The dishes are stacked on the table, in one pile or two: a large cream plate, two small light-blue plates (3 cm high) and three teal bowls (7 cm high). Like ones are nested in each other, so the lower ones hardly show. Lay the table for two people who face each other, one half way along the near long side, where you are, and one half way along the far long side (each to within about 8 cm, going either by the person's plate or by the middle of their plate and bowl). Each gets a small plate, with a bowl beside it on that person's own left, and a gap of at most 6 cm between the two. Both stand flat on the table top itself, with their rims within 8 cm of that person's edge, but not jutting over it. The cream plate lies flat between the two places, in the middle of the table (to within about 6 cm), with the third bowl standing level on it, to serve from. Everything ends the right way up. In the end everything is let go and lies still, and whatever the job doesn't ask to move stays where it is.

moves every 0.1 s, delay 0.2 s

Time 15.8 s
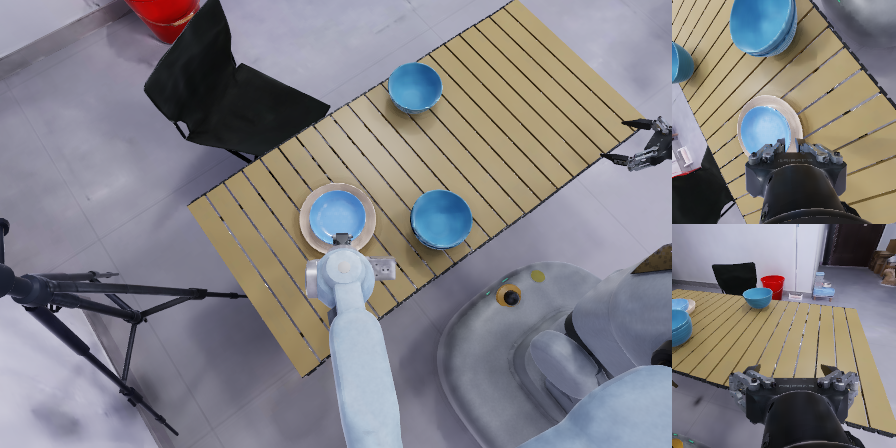C573 R656735376436559550563502578104e735696252 L502744314500591541502541409019e516653197

hold
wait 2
L499506503
L499511506
L499518509
L498522510
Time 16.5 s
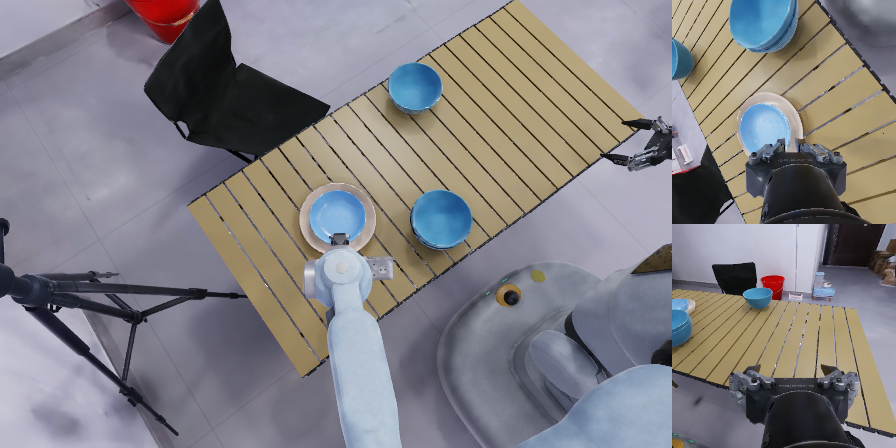C573 R656735376436559550563502578104e735696252 L501745315499591541502541409019e516654197

L499517507
L499511503
L498505501
L500502500
L500500500500500500481
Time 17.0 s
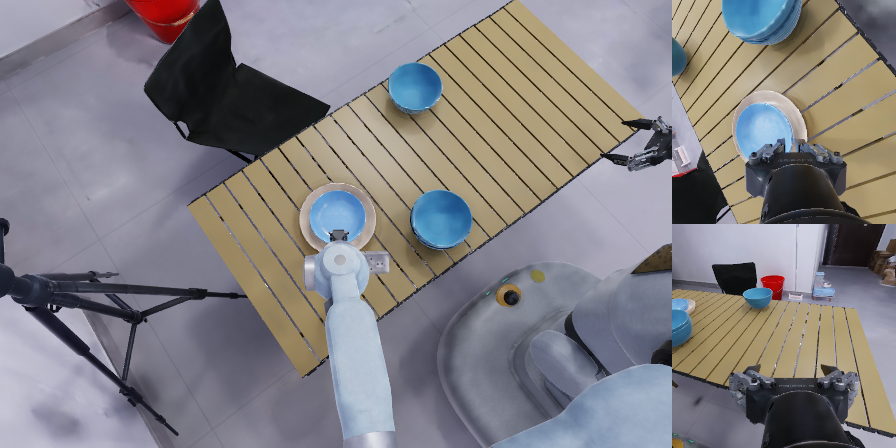C573 R656735376436559550563502578104e735696252 L501753318499591541502541409019e515658202

L500500500500500500481
L500500500500500500491
hold
hold
hold
